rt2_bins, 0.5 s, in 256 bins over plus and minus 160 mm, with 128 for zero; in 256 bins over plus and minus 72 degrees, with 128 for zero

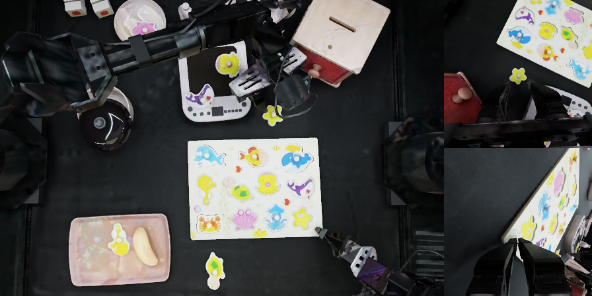R -152 -228 24, 39 63 -67, 36 57 74, 0. L 127 -119 51, -48 -28 -83, -50 87 0, 33. Camera -12 3 677, 7 -2 -100, 1 -100 2

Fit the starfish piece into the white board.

0 128 128 128 128 128 128 255 128 128 128 128 128 128 98
